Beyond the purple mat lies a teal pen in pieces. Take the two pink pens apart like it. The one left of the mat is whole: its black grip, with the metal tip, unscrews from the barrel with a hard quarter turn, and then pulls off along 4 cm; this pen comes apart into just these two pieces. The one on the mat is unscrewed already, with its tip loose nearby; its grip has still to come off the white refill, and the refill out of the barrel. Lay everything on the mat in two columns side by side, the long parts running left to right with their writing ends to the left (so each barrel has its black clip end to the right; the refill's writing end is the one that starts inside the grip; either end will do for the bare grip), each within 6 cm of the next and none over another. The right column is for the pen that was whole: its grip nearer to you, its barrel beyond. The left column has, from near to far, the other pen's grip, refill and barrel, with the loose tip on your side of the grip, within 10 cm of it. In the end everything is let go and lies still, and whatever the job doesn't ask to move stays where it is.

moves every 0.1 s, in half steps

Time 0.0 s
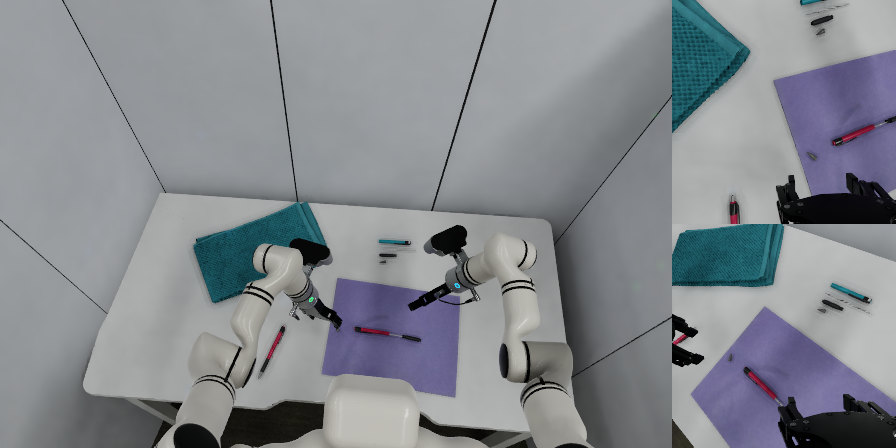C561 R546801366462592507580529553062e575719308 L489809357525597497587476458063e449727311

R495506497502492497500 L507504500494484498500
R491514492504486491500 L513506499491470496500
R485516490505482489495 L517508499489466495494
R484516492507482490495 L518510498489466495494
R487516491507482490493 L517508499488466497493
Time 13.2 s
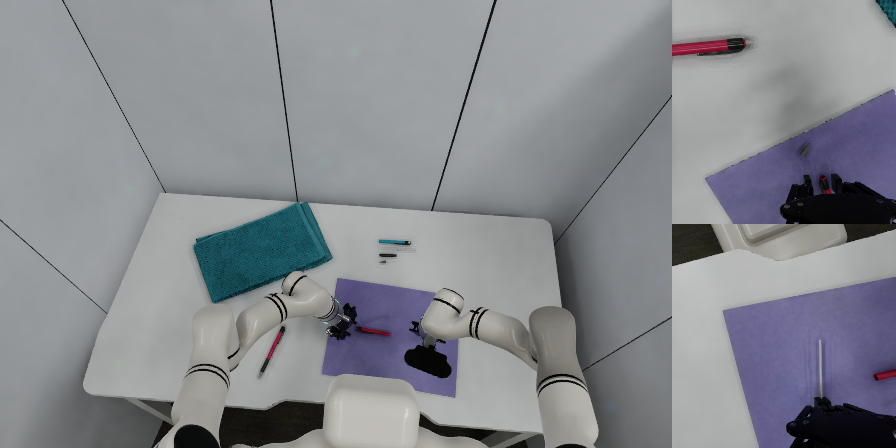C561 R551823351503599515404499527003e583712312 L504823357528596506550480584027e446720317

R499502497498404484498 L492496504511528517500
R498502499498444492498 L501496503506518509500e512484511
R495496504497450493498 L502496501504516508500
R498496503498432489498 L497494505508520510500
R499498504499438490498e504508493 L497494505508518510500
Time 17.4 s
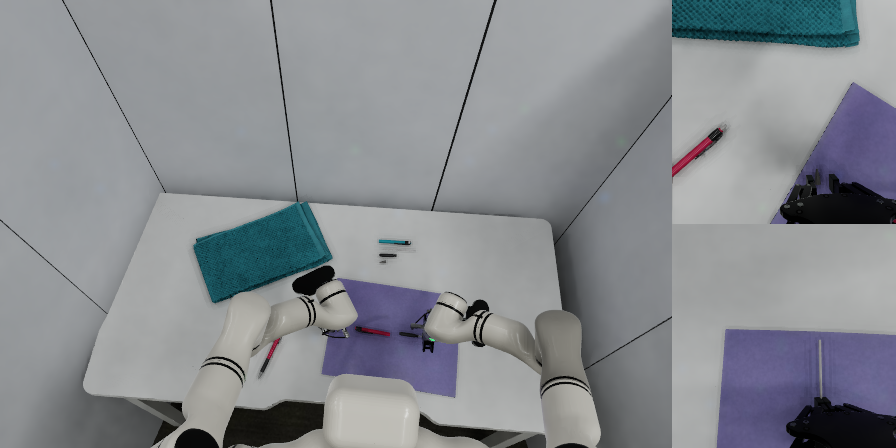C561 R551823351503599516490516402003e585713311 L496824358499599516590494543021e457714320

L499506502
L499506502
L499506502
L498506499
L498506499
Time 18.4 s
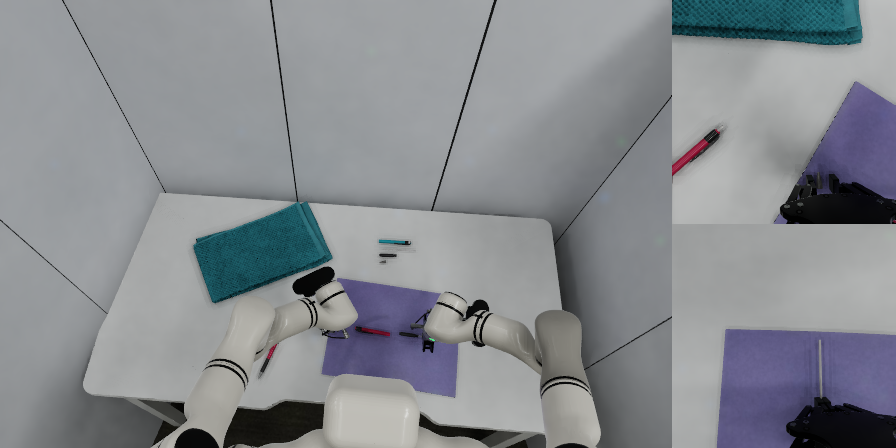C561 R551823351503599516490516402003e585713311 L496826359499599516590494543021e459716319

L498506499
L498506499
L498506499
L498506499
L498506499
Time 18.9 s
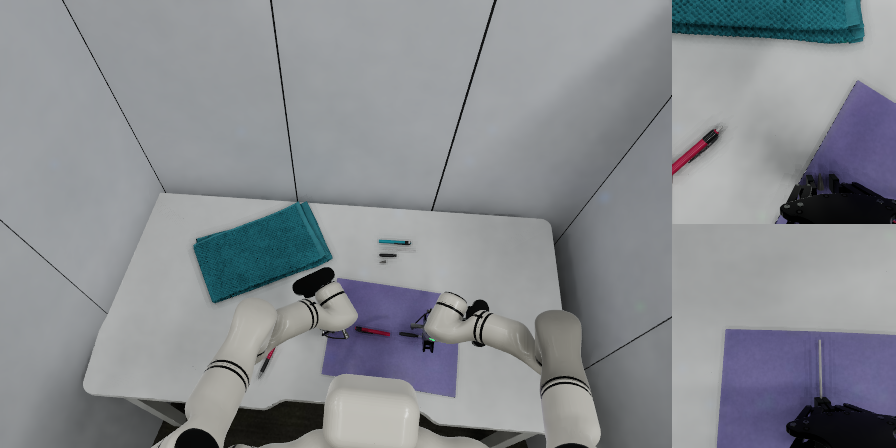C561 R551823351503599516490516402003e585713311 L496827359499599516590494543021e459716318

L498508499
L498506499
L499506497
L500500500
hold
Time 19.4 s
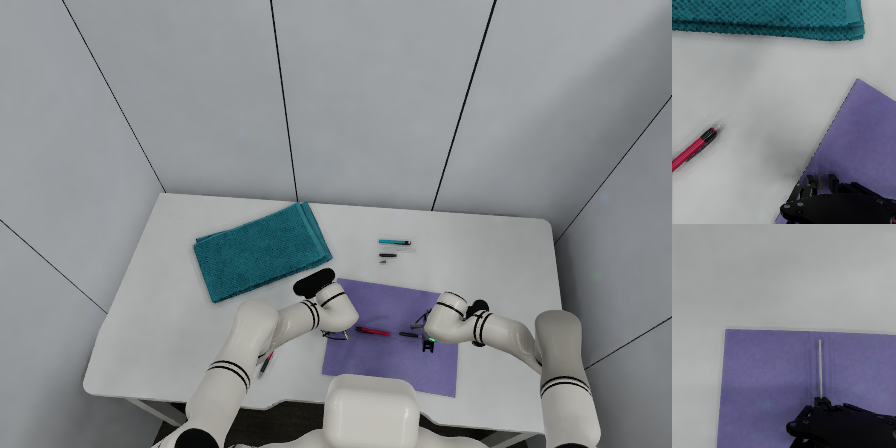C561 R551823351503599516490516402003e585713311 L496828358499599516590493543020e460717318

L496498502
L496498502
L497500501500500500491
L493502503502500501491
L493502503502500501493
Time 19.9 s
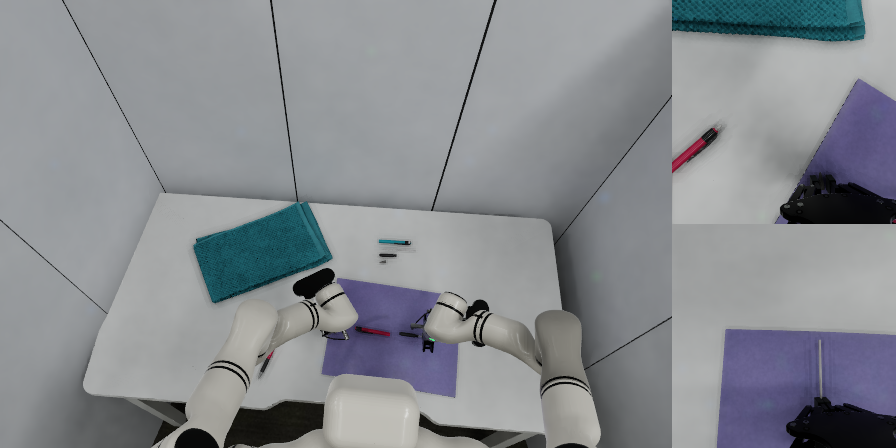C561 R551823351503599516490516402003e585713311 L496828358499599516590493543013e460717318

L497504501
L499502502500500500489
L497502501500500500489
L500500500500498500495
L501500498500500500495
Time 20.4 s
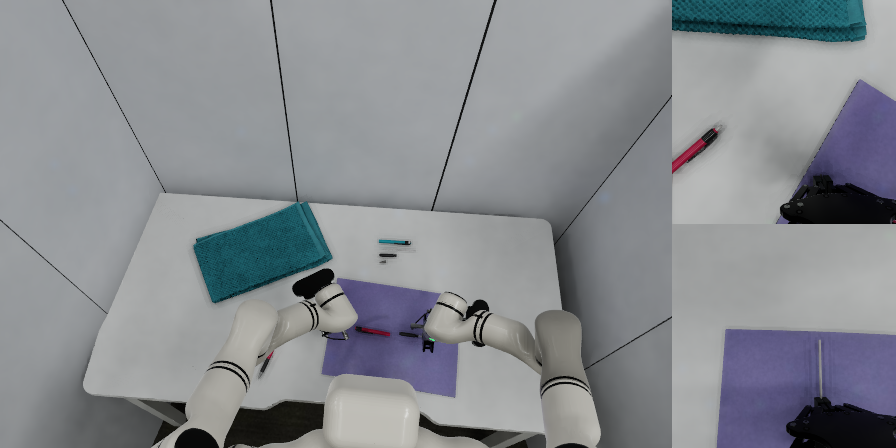C561 R551823351503599516490516402003e585713311 L496828359499599517590493544006e459717318

L500500500500500500495
L500492500
L500484500
L496476502
L494470506
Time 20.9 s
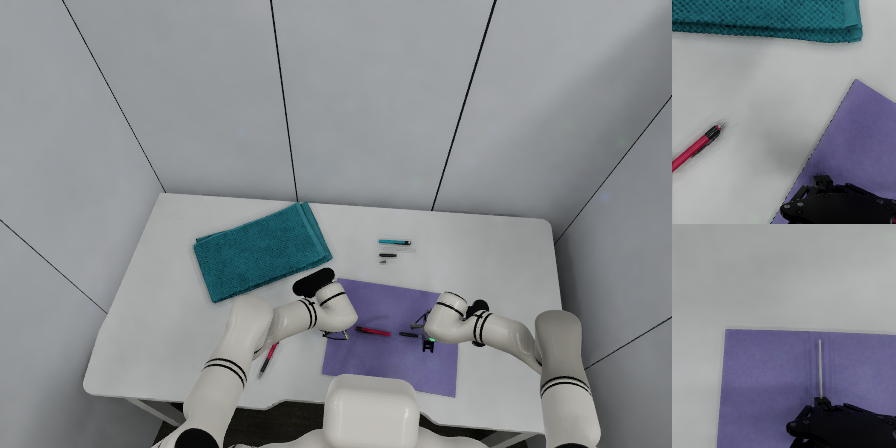C561 R551823351503599516490516402003e585713311 L496825358500599516590493544006e458715319

L496480507
L497492508
hold
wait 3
L506500492499510502495
L509500482499518502495
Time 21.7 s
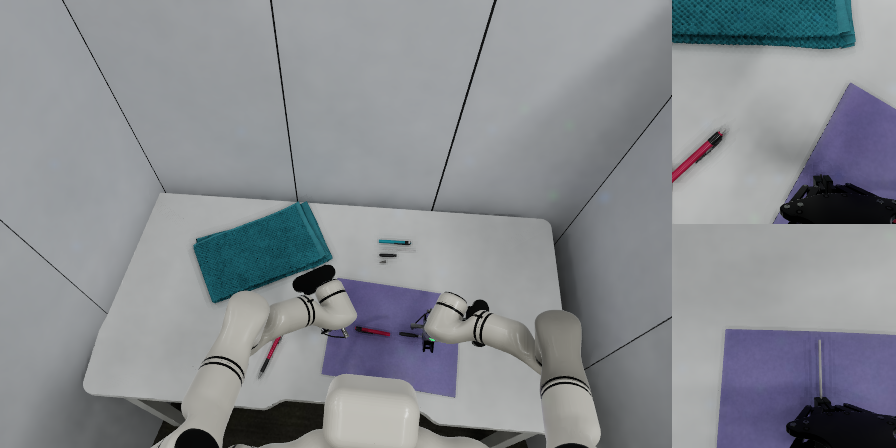C561 R551823351503599516490516402003e585713311 L496823358499599516592494539006e456714320

L517502475497522501495
L513502477497522501495
L510502478498520503495
L513502477498520503495
L515502477497522501495
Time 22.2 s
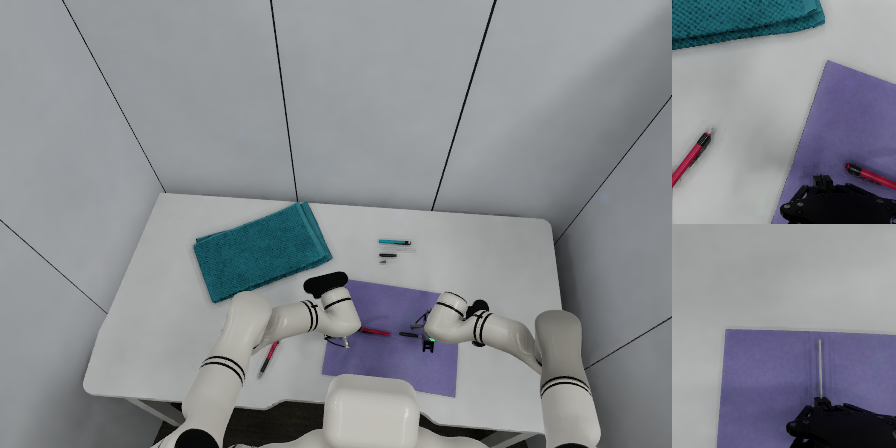C561 R551823351503599516490516402003e585713311 L500824352500599514598497521006e457714320

L518502473497522501495
L515502474497522501495
L515502477499522502495
L515502477499520502495
L517500475497522501495
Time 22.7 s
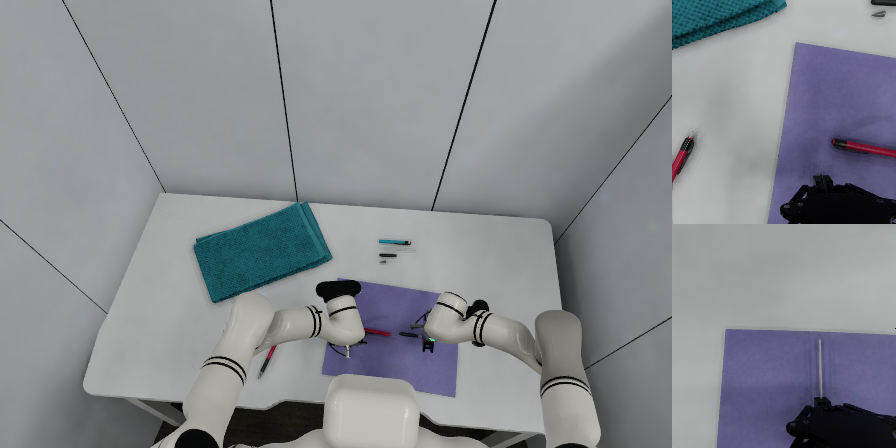C561 R551823351503599516490516402003e585713311 L503824346502599513600498501006e458714320

L517500475497522501495
L517502475499522502495
L515502474499522502495
L515502474497522501495
L515502477496522502495
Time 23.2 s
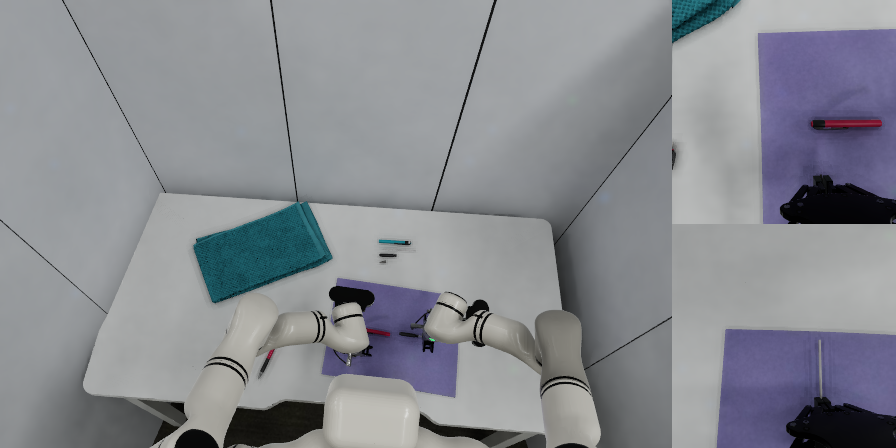C561 R551823351503599516490516402003e585713311 L506824341503599510598499481006e459714320

L517502475498522503495
L517502475499522502495
L515502474497522501495e504510493
R493500496497500501498 L517500475497522501495e506510492
R488500489 L514504471499522502495
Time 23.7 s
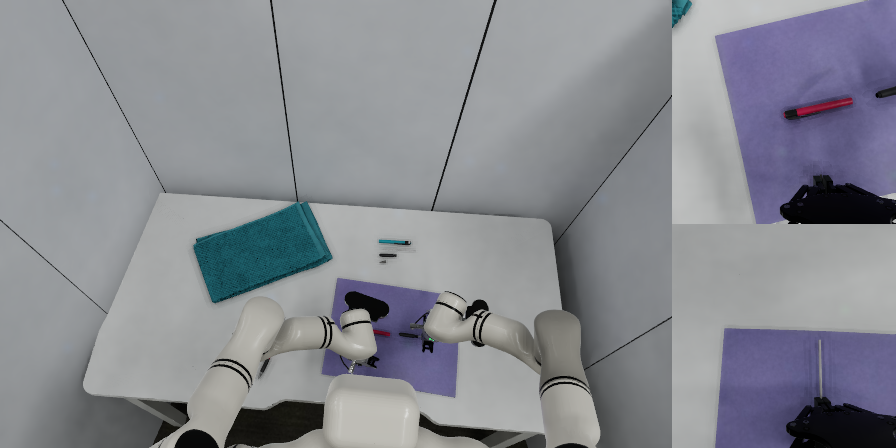C561 R550823351503599515490515402003e585713311 L510825335503600509593501462006e462715319

R484500487e493510496 L514504471499522502495
R486500488497500501498 L515502474497522501495
R487502487 L513508480497516501495
R487502487496500499498 L511516483499512502495
R484500487496500499498 L508518488499508502495
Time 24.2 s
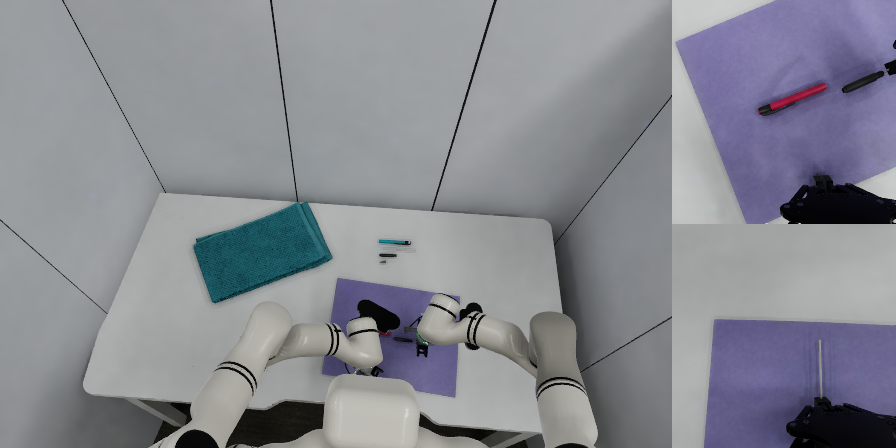C561 R547823348503599513490513401003e583714311 L512827331503600507586501449006e465716317

R483500489 L506516492
R483500489496500502498 L502510497498500499514
R486500488 L502504497498500499509
R489500491 L501490498500498500506
R489500491497500501498 L501478498
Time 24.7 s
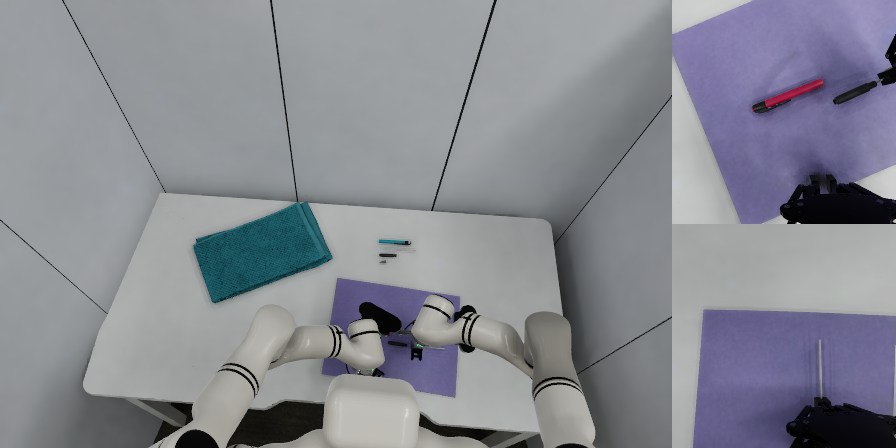C561 R543823345502599510490510401003e581715311 L513827329502600506586501449015e465717316

R491500492 L499470504
R493500496 L501476506
R490500493497500501498 L502486508503512495500
R487500491 L502490508505522489500
R482500491497500501498 L500492507507528483500
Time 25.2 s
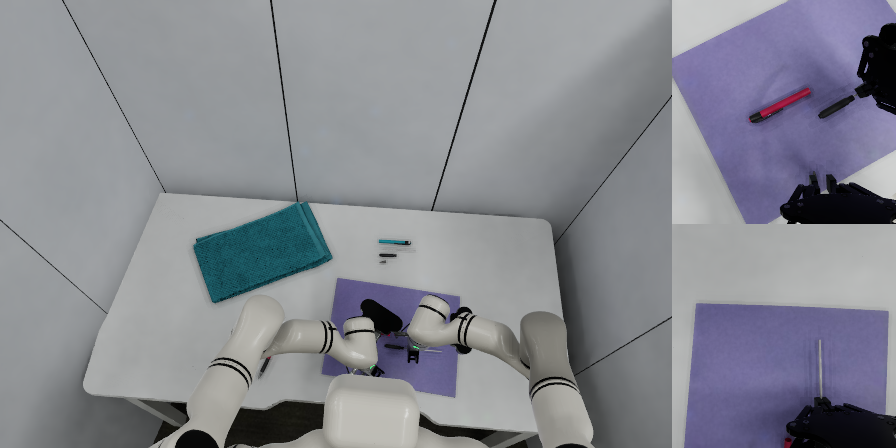C561 R541823343502600508490509401003e579715311 L514823330509599508579498439015e460714319

R484500487 L499494509508532481500
R486500488496500499498 L498496511509532482500e435514500
R486500488 L498496511509532482500e437518494
R485500490497500501498 L496500507507532483504
R484500487496500502498 L496498509507530483500
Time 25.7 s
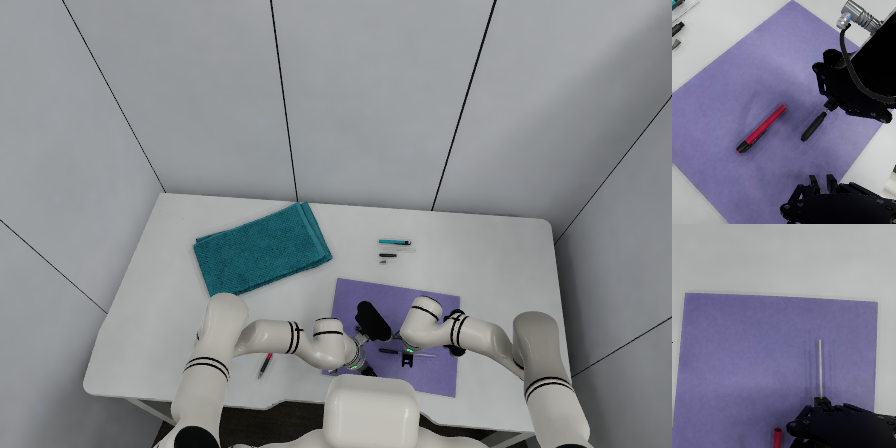C561 R537823340502600506490506401003e577715311 L514822332527596510554493416016e446716320

R484500487 L496498509507528483500
R486502488497500501498 L496498509507528483500e451514487
R490500493 L497498508505516489500e465518484
R493500493497500501498 L493502503501512491500
R491500492 L498500503505522489500
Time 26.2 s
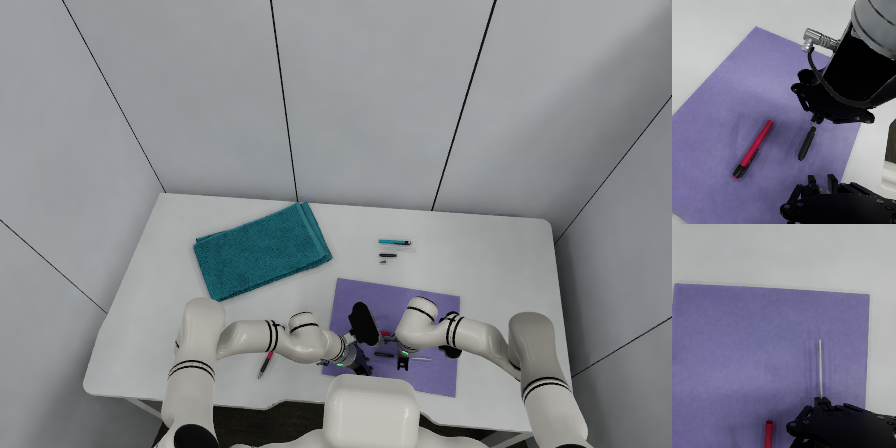C561 R534823338501600504490504401003e575716311 L515821333541591507532493406018e437717318

R491500492 L496498509505516489500
R490500493497500501498e488492507 L496498509504514491500e478514486
R492500494e488492507 L498500506502516489500e481518482
R491498496 L496504499500512493500
R493500496498500499498 L498502499500510493500
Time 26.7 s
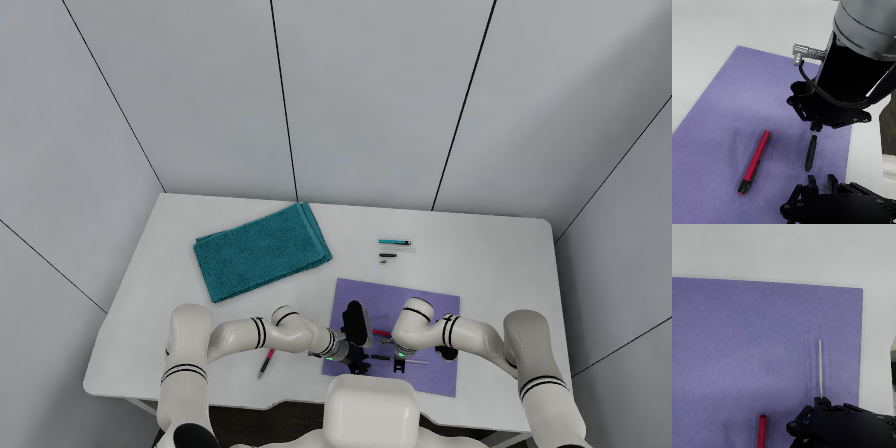C561 R532824337501600502490502401003e573715312 L514820335549587503516495401018e433719316

R498500496 L502500501502506494500
R495500497 L498502499499504494505
R495500497 L503500499502510494505
R495500497 L500502500501508496500
R498502496497502501498 L499502497501508496500
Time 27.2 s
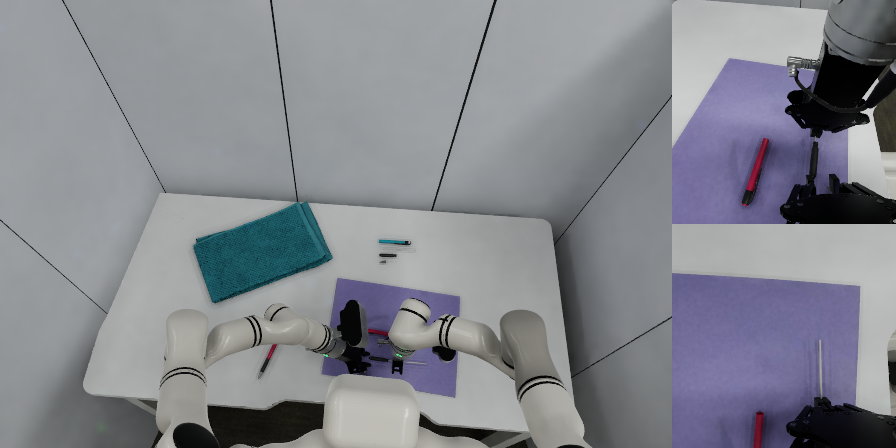C561 R531824336501600501490502401003e572715312 L515820336553585501507497400022e432721314

R498502496 L499500497499508494500
R495500497 L499500497499508494500
R495500497 L499502497499504497500
R497502498 L501502496501506496500
R498502499 L501500498502510494500
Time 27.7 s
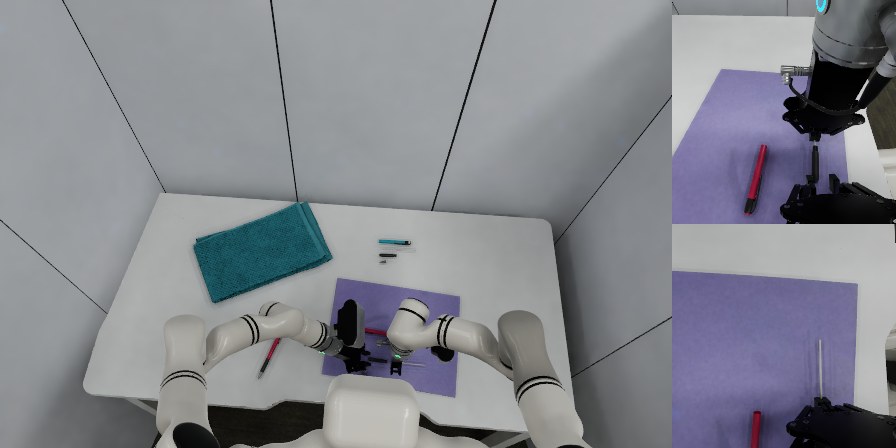C561 R531824335501600501490501401003e571715312 L515820336557582498498499400022e432723312

R497504498 L501502498499508494500
R497504498 L501502498499508494500
R497504498 L502502497501508496500
R499504497 L501502496501508496500
R499504497 L502500497501508496500
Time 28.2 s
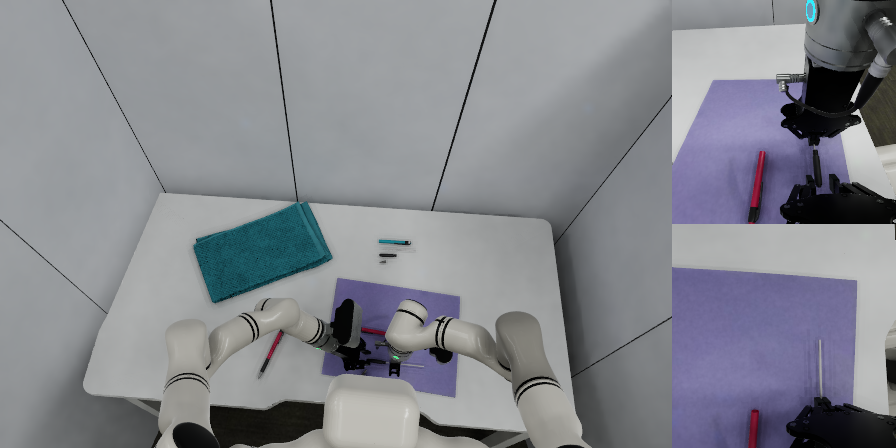C561 R530825335501600501490501401003e570716311 L515820336560580494489501401022e434725311

hold
hold
hold
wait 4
L504506498500502500500
L508512498503504499500
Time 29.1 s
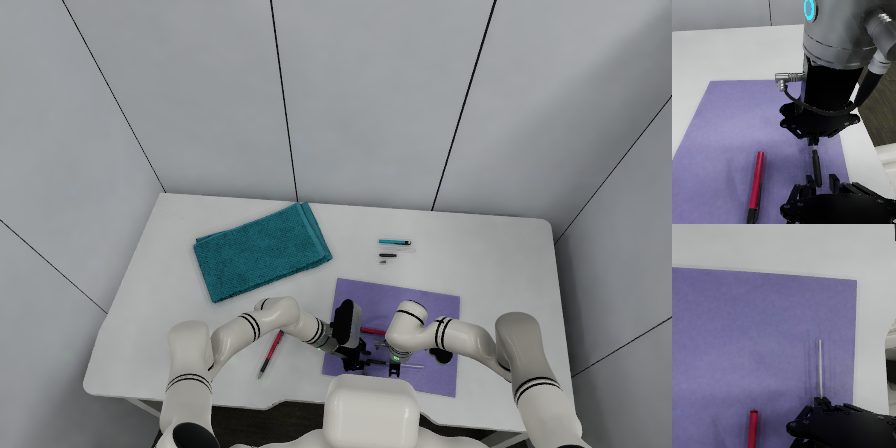C561 R530825335501600501489501401003e570716311 L515821336560579494488501401022e435725311

L514514497503506499500
L514514497
L509508497501502498500
L508506496503504499500
L507510497
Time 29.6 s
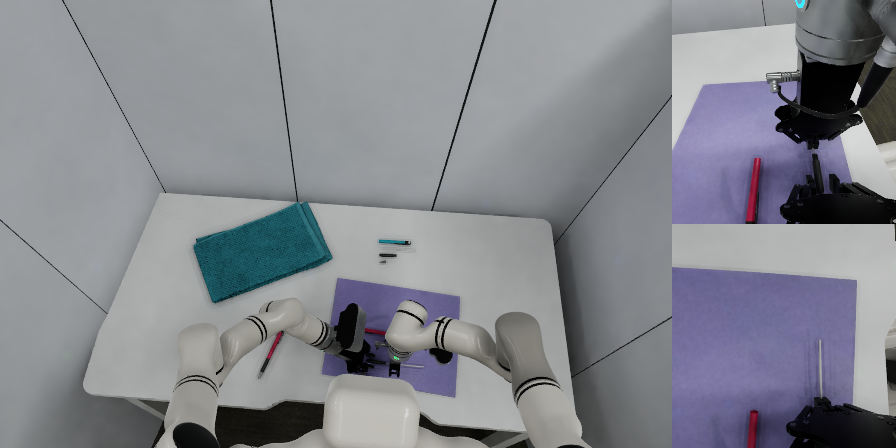C561 R530825335501600501489501401003e570716311 L517823335561579493485503401022e439727310

L508510498502504501500
L507504500501502498478
L504500501501502498478
L498502499500500500489
L498502499499500502492
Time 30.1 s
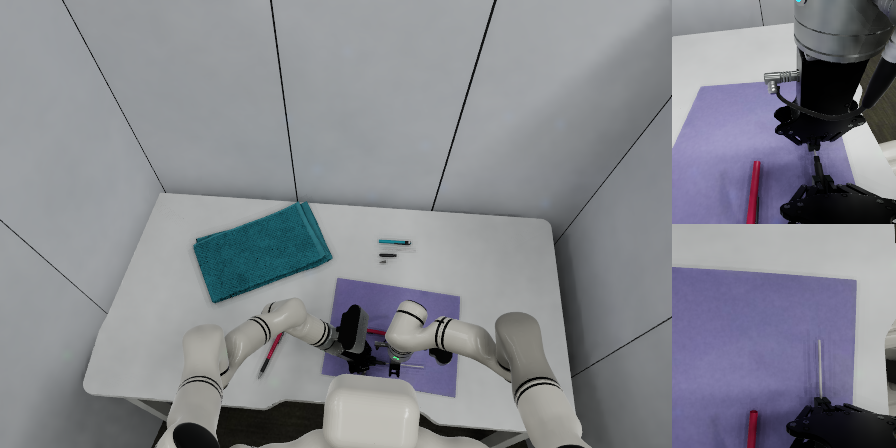C561 R530825335501600501489501401003e570716311 L518824335561579493484504401009e441727310

L498502499499500502493
L498502499502502501493
R504500501 L496502499
R509500501 L493500500
R511500502 L490500501
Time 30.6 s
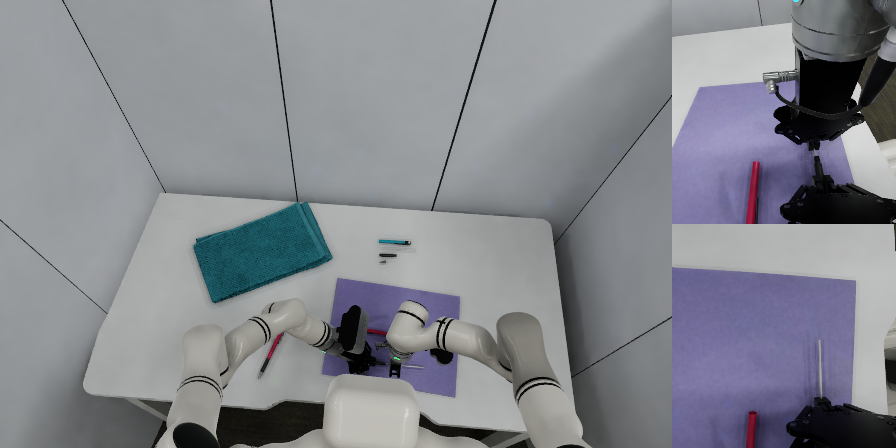C561 R530825334501600500489500401003e571716311 L518824335561579493483504402009e441727310

R513500502 L491500503
R512500501 L492502502
R511500502 L492502502
R511498502 L491502503
R511498502 L491500503
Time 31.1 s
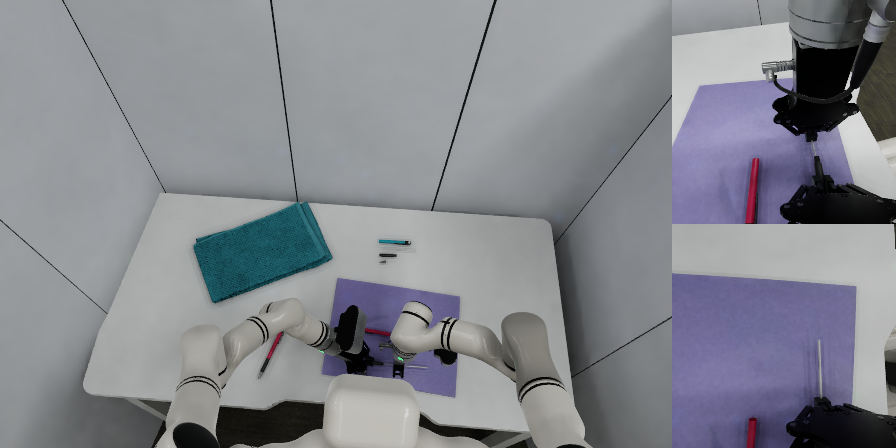C561 R532825334501600500490501401003e573716311 L517824335561579493482504402009e440727310

R511500502 L493500503
R507500500 L493500503
R504500501 L494500501
R504500501 L493500503
R507500500 L495500504
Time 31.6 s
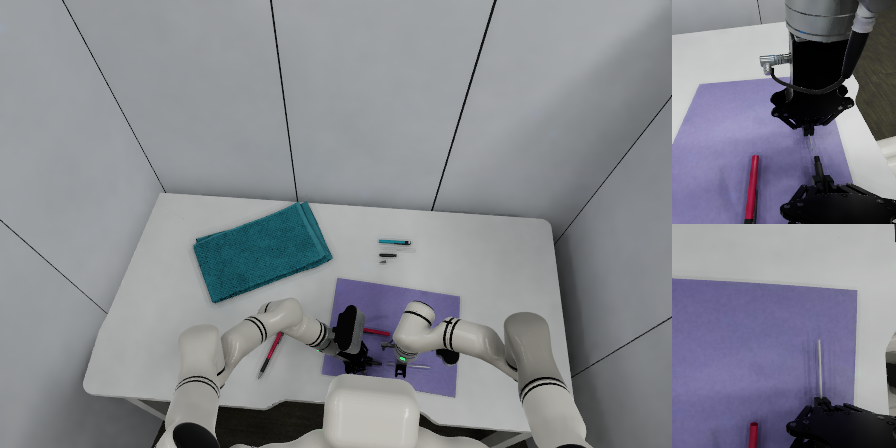C561 R533825334501600501489501401003e574716311 L516824335561579493482504402009e439727310

R507500500 L495500504
R507500500 L495500504
R506500499 L495500504
R507500500 L495500504
R507498500 L495498504
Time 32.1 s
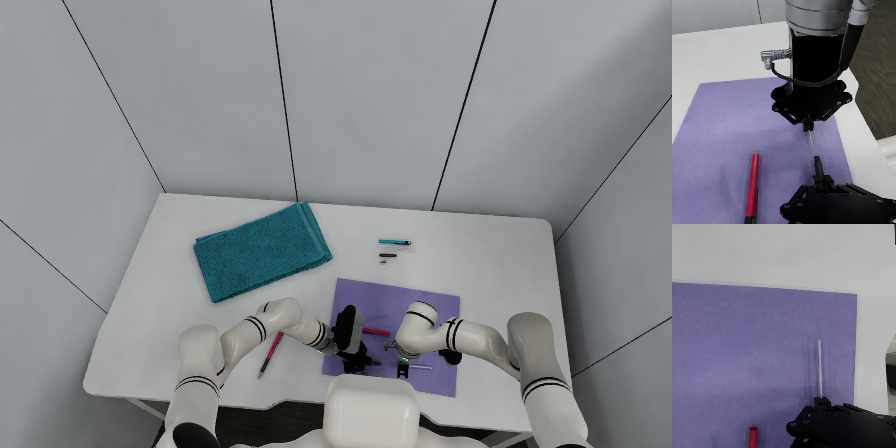C561 R535825334501600501489501401003e575716311 L515824335561579493482504402009e439727310

R504498501 L493500503e496492507
R503500499 L496500502
L500496507
L498498506
L499500504
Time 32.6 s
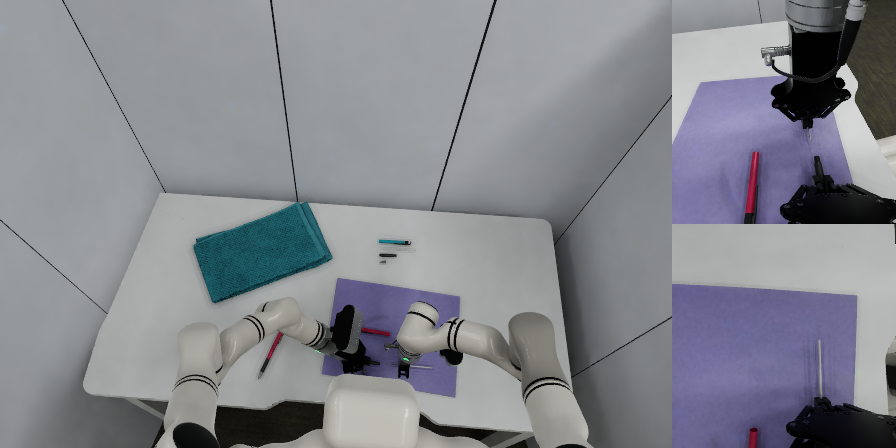C561 R535825334501600501489501401003e576716311 L515824336560579493483504402009e438727311

hold
hold
hold
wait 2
R494498508 L502506501496494499493
R488498518502500501498 L502514501492486502493
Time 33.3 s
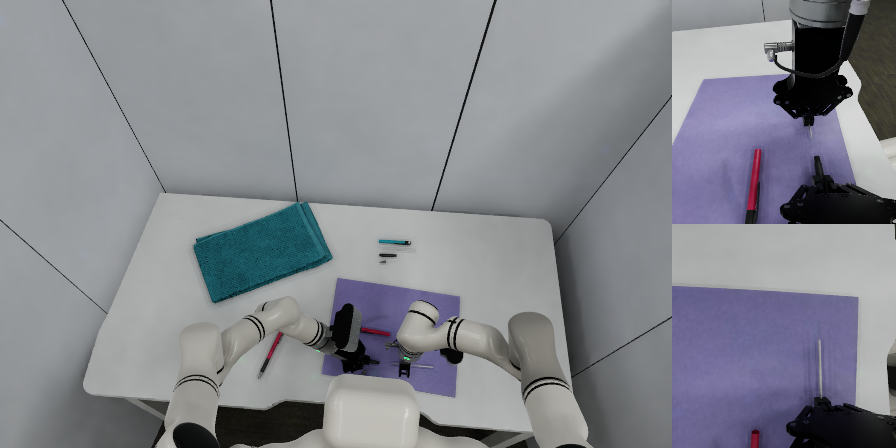C561 R535825335501600501489501401003e575716311 L515825336560579493486502401009e439727310

R478496522 L501514498494490501493
R476496518503498502498 L501510498
R475498519505498503498 L500506500498498499514
R477498521505498503498 L499504497497498501508
R479498517 L498488499500500500506
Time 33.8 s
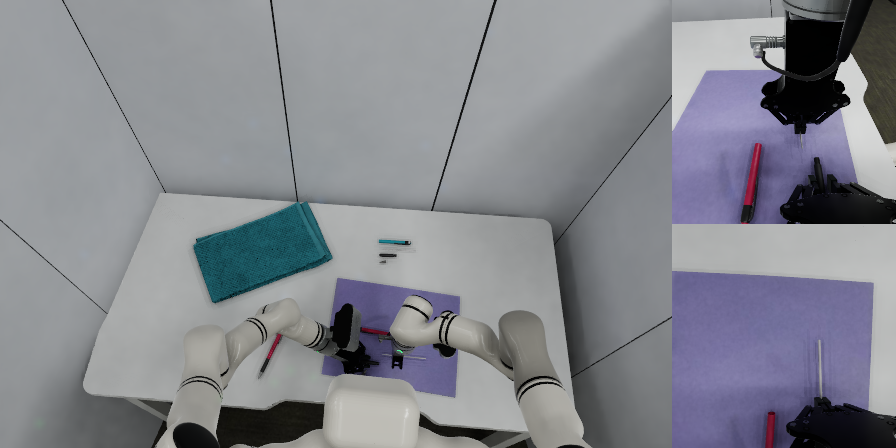C561 R531825340500600504490504401003e571715312 L515827336561579493489500401017e440727310

R481498511503500502498 L498476499
R480498508 L491472506
R484498506 L490482508
R478498507503498502498 L481488507501492503500
R473498508 L474492502498486503500
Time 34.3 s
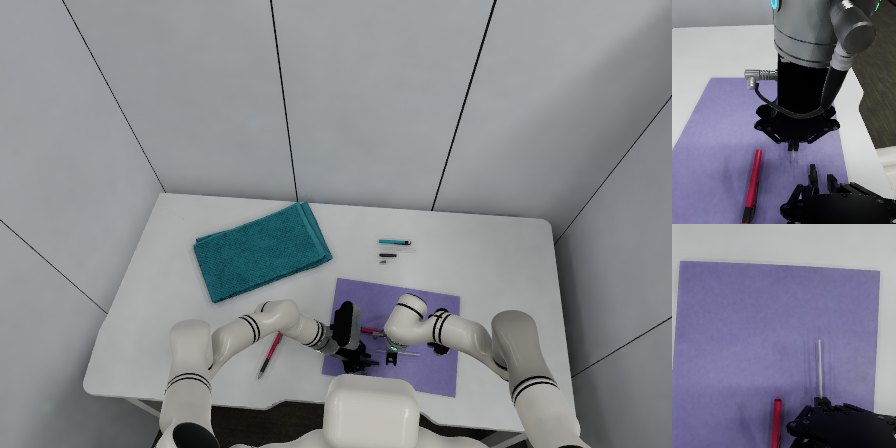C561 R528824342499600506490506401003e568715312 L514821335561579495492499400017e434725311

R470498509505498503498 L468496505499486504500
R468498505 L467500507499486504500
R468500501503498502498 L468500505501486503500
R467500502504500501498 L467502507499484504500
R467500502506500502498 L466502504499484504500
